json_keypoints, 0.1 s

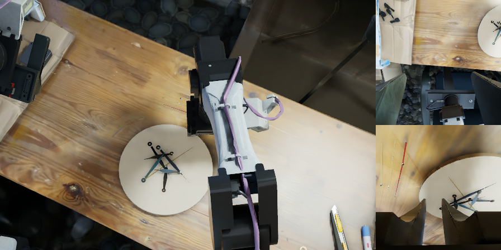R 383 6 60, 0 0 -100, -93 -36 0, 21. L 271 279 327, 48 2 -87, 2 -100 -1, 87. Camera 20 -113 1111, 33 12 -94, 35 -94 0
{"right": {"points": [383.5, 6.1, 180.0, 402.2, 14.0, 60.0, 363.9, -1.0, 60.0]}, "left": {"points": [212.7, 276.6, 431.5, 271.7, 225.4, 325.9, 270.1, 332.3, 327.3]}}

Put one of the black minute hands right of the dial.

{"right": {"points": [350.1, 22.0, 197.1, 369.0, 35.0, 77.6, 336.3, 10.6, 76.7]}, "left": {"points": [212.7, 276.6, 431.7, 271.8, 225.3, 326.1, 270.1, 332.3, 327.5]}}
